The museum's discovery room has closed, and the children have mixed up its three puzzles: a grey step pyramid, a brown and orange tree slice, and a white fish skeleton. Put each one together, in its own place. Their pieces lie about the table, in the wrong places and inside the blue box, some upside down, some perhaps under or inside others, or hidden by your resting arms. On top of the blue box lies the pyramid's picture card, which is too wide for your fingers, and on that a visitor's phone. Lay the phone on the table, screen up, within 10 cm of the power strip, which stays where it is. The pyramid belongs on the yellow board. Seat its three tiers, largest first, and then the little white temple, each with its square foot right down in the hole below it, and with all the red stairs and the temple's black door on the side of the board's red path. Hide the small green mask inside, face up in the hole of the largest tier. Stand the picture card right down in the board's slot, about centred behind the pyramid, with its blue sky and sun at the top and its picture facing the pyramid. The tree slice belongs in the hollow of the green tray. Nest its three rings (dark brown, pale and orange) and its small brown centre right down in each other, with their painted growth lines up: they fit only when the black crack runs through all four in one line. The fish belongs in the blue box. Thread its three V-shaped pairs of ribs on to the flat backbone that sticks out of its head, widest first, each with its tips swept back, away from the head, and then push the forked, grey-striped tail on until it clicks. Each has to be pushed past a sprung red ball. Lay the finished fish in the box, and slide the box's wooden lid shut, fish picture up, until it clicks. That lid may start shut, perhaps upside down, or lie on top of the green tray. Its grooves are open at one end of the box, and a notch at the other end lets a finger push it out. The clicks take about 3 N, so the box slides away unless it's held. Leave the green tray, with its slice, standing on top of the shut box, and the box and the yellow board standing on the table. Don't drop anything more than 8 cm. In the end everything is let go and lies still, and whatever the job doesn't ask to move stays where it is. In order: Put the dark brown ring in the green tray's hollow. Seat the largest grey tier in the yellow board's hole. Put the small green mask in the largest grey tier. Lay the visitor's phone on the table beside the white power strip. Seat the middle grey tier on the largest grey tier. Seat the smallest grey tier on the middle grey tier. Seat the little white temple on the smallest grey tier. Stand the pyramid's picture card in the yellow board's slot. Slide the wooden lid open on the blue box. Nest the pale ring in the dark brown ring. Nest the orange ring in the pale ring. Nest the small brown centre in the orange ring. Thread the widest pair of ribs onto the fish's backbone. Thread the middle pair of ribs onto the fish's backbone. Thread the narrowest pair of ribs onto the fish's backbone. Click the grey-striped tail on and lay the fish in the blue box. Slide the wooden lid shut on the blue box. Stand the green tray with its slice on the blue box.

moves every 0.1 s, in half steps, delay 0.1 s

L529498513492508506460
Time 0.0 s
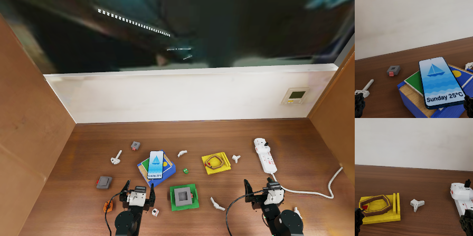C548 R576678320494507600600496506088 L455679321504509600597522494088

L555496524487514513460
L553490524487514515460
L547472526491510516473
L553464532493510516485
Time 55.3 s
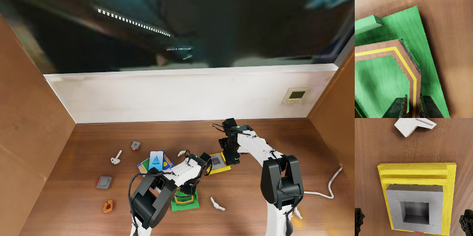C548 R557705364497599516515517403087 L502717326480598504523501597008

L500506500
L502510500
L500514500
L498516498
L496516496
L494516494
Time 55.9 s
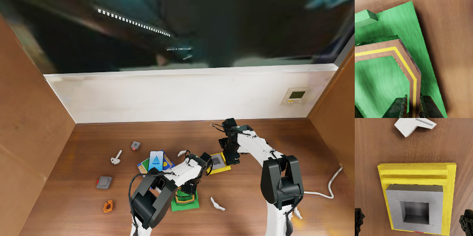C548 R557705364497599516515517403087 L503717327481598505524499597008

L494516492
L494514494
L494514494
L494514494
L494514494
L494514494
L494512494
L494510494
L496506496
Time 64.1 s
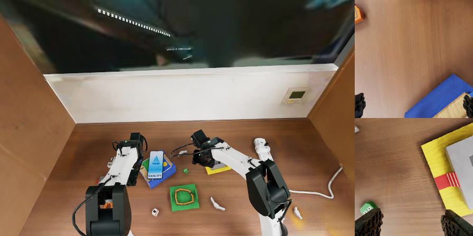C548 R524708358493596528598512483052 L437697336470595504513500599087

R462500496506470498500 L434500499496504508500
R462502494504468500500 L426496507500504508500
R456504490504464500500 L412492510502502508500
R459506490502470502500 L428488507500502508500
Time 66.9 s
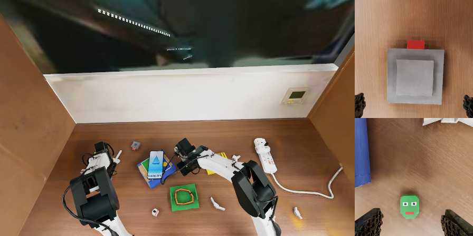C548 R504714354484594530583497556052 L400715339466594502508501600087

R501500486496496504500 L498492502
R501500486496496504500 L498492502
R500496490498496504500 L498494502
R498490496
R496486500
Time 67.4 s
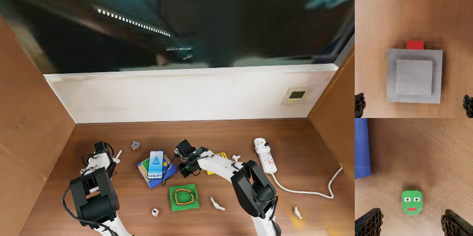C548 R505716352483595527582498557052 L399714339466594503508500600087

R498486502
R498490500
hold
hold
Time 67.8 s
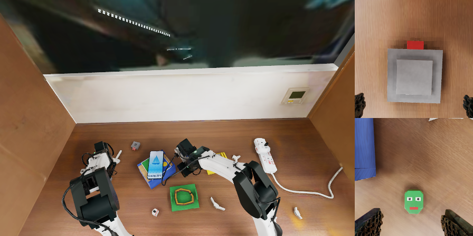C548 R504714353481594528582499557052 L399714339466594503508500600087

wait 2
R500516502
R500528504
R500530502
R504538500
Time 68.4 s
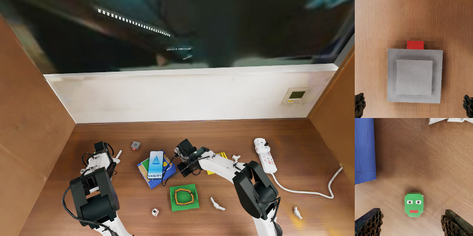C548 R504715353480593530582499557052 L399714339466594503508500600087

R504542500496502496500
R506546500494502496500
R506550498494502494500
R508552496492502494500
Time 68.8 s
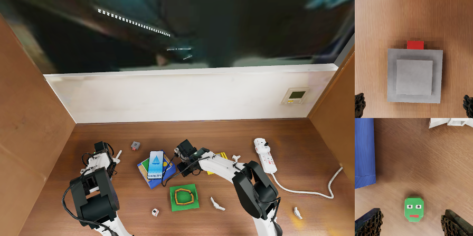C548 R503715354479592532582499557052 L399714339466594503508500600087

R510558496492504494500
R510558498492504494500
R510556494490502492500
R508554492490502492500
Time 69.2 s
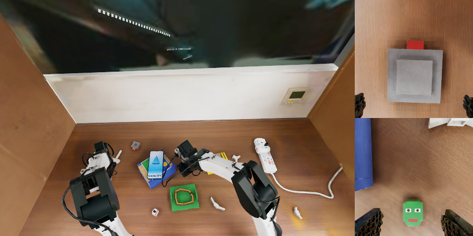C548 R503717355478592532582499557052 L399714339466594503508500600087

R506548492492502492500
R506546492492502494500
R506544492492502494500
R506544492492502494500
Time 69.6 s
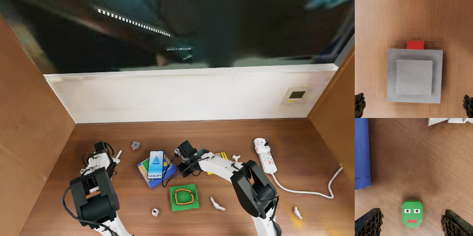C548 R503718355479592532582499557052 L399714339466594503508500600087

R506544494492502494500
R506544492492502494500
R504536494492502494500
R502520496
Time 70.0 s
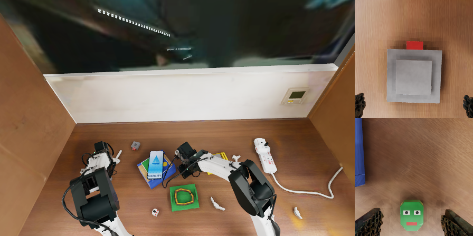C548 R504722354480594529582499557052 L399714339466594503508500600087

R500504500
R498496502
R498496502
R491462512506500504500
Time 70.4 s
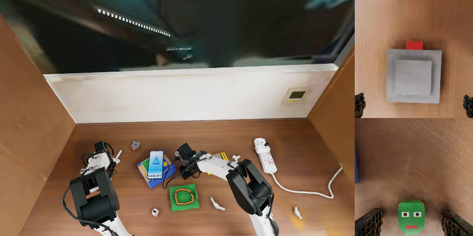C548 R504724353481594528583500556052 L399714339466594503508500600087

R483428523512498509500
R483414521514500509500
R487406517512500509500
R491406512512500509500
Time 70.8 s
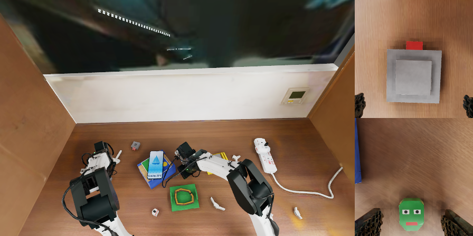C548 R504722353482594527583500556052 L399714339466594503508500600087

R487408515515500511500
R491430512512500509500
R492452508508500506500
R494464506506500504500
